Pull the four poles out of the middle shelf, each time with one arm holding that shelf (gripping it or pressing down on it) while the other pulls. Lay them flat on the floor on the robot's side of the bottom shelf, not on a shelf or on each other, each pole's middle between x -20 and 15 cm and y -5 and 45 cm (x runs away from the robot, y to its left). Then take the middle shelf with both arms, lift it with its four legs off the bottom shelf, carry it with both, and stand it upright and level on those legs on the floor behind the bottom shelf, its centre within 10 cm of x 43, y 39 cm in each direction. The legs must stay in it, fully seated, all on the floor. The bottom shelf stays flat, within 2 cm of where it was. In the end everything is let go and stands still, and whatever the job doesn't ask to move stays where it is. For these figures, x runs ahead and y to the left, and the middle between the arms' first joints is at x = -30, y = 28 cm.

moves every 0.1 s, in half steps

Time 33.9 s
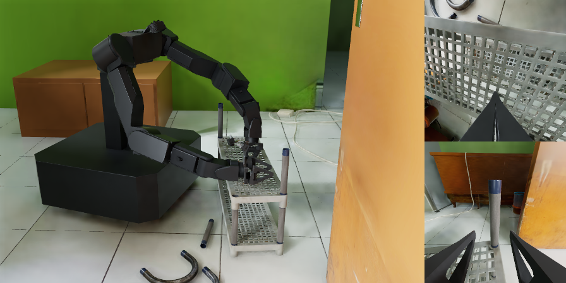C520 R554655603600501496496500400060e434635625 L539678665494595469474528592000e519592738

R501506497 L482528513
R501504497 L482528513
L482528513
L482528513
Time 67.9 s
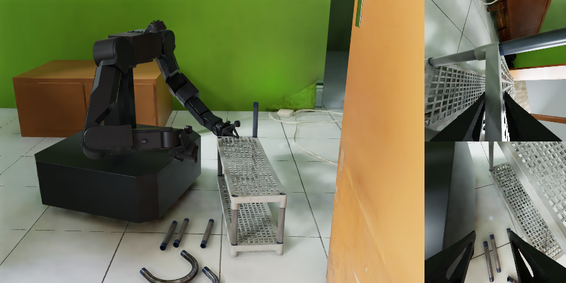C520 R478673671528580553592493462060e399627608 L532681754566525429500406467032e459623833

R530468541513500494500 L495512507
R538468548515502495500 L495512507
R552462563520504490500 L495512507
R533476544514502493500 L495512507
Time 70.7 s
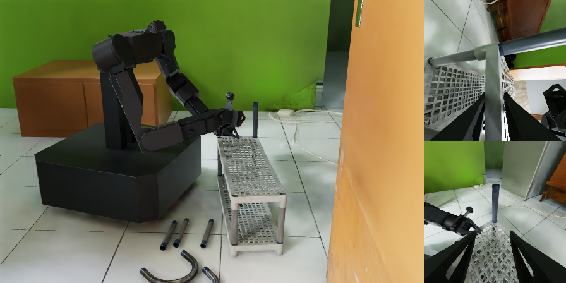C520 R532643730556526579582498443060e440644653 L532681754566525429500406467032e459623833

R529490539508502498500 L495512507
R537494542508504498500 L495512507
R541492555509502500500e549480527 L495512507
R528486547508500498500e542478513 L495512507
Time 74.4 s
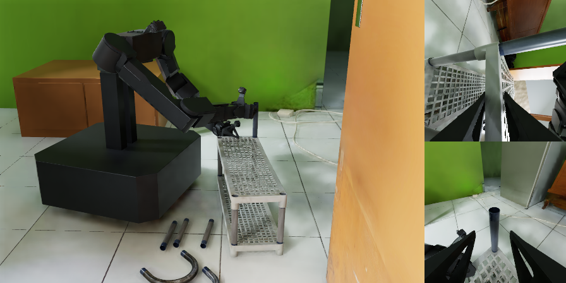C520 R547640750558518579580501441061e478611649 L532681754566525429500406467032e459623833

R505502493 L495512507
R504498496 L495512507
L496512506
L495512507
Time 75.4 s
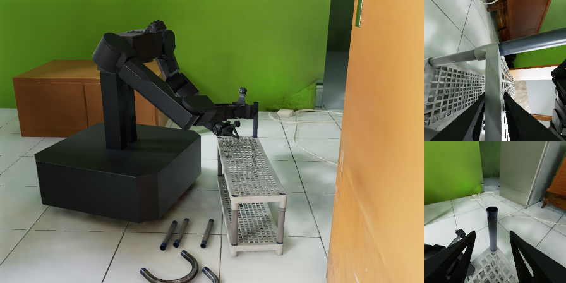C520 R548640749559518579580501440061e480608650 L532681754566525429500406467032e459623833

R523506538 L495512507
R535510552 L495512507
R536510558 L495512507
R532512538 L495512507
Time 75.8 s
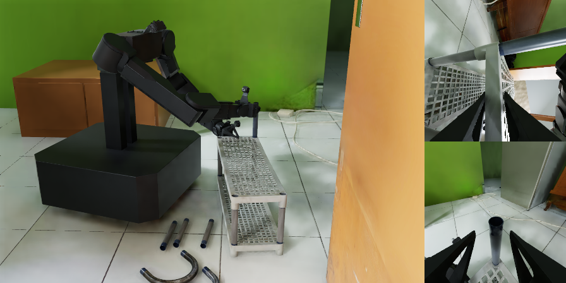C520 R552641758559517579580501441061e482607659 L532681754566525429500406467032e459623833

R529514517 L495512507
R518510504498502501485 L495512507
R513510500498502501485 L495512507
R505502506498500501460 L495512507
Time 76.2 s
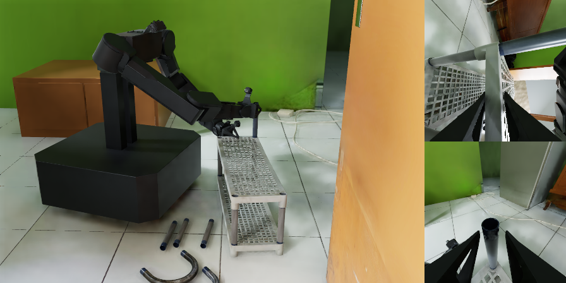C520 R555642758559517579580501440045e483607662 L532681754566525429500406467032e459623833

R503500510500500500460 L495512507
R503498510500500500467 L495512507
R502500508500500500477 L495512507
R502500508500500500477 L494512505
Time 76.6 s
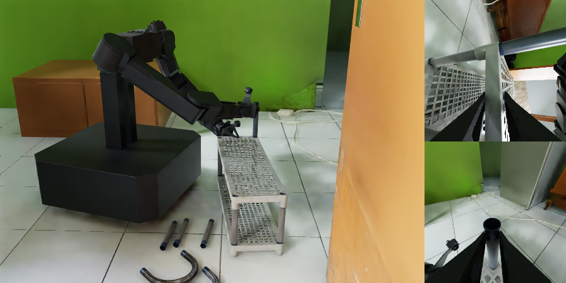C520 R555643759559518579580501440023e484606662 L532681754566525429500406467032e459623833

R501500506500500500477 L494512505
R500494504 L494512505
R499488503 L494512505
R499472503 L494512505
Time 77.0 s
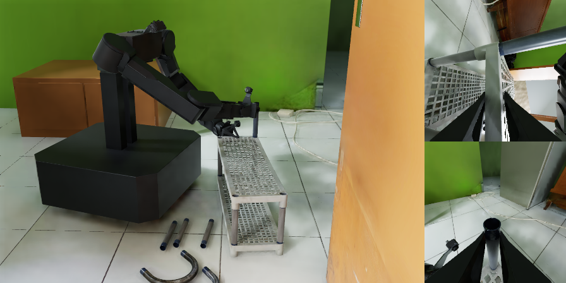C520 R555642759559519578580501440023e484606663 L532681754566525429500406467032e459623833

R499460503 L494512505
R496440502 L495512507
R496424502 L495512507
R495446498 L494512505
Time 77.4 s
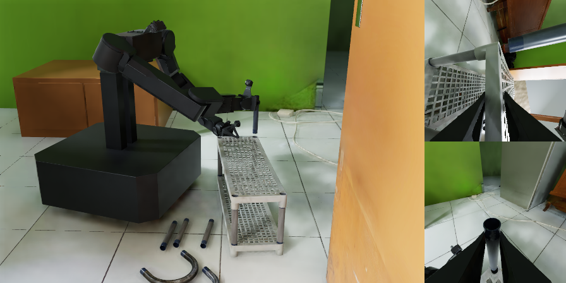C520 R555633761559519579580500440023e485603661 L532681754566525429500406467032e459623833

R497478495 L495512507
R499500489 L494512505
R500502487 L495512507
R500502487 L494512505
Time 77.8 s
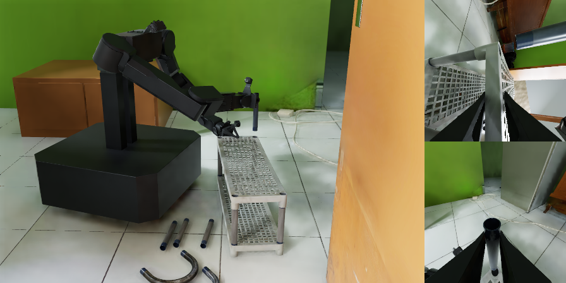C520 R555632761558518579581500441023e485602661 L532681754566525429500406467032e459623833

R501502488 L494512505
R499500494 L494512505
L494512505
R496498502 L494512505
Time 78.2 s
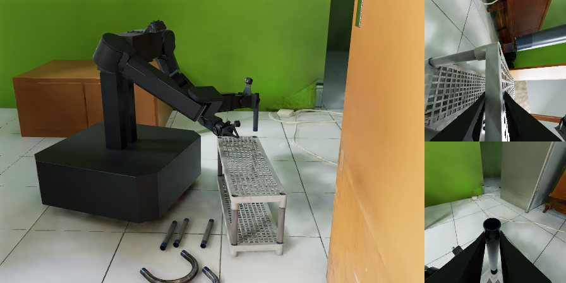C520 R555632760558518579580500441023e485602659 L532681754566525429500406467032e459623833

L494512505
L494512505
L494512505
L494512505
L494512505
L494512505
R487496482492498502490 L494512505
R472494462487498504490 L494512505
R460486446483494506490 L494512505
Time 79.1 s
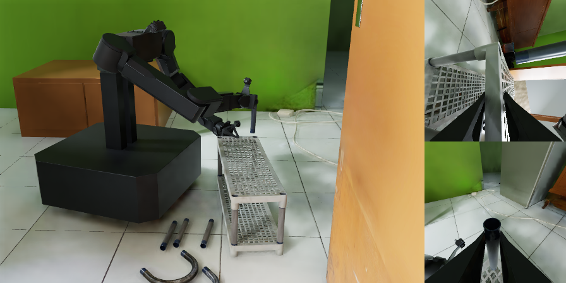C520 R551633754558526577580500440023e484602653 L532681754566525429500406467032e459623833

R454480445480492505490 L494512505
R450472449480490505490 L494512505
R460480473488490504490 L494512505
R462488472487492502490 L494512505
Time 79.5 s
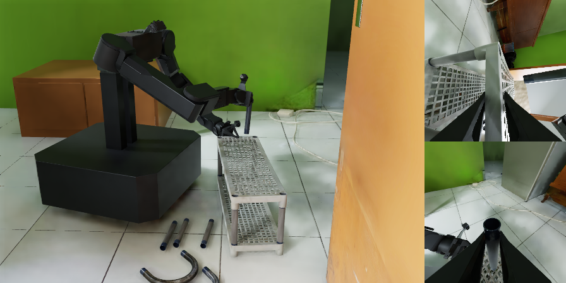C520 R545629744554536576582497443023e482597641 L532681754566525429500406467032e459623833

R457498459480492505490 L494512505
R450490445479492506490 L494512505
R470490459486496503490 L494512505
R466496468486492503490 L494512505
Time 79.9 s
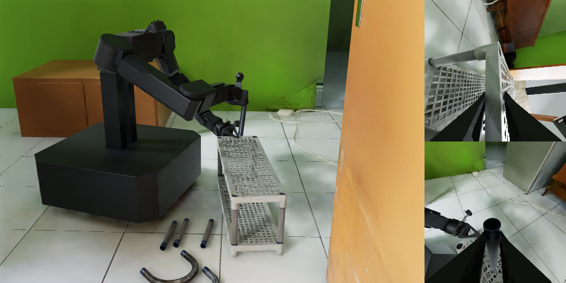C520 R538628734549549572584494446023e479591631 L532681754566525429500406467032e459623833

R456512462479490508490 L494512505
R454510445477492507490 L494512505
R463516436477494507490 L494512505
R459524445478492509490 L494512505
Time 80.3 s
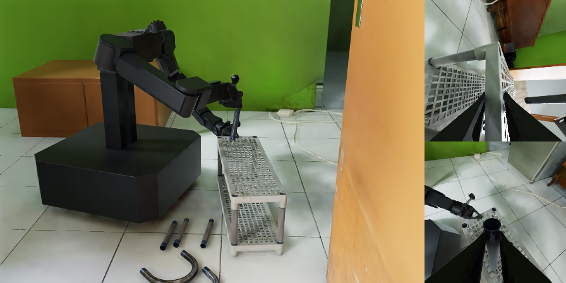C520 R531631725543561566586493450023e477587624 L532681754566525429500406467032e459623833

R461528448478492509490 L494512505
R465536448478492509490 L494512505
R469542446477494507490 L494512505
R469546446475494508490 L494512505
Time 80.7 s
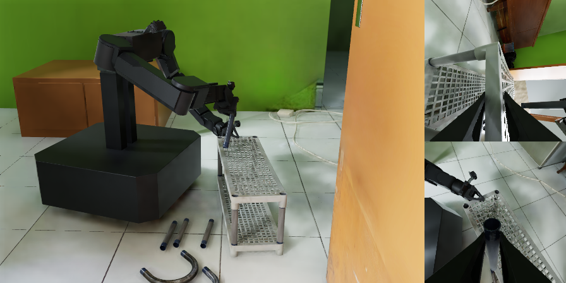C520 R523639713535575556589492456023e474582618 L532681754566525429500406467032e459623833

R479530466485494505490 L494512505
R483528466485496505490 L494512505
R478540455480494505490 L494512505
R473550442477494507490 L494512505
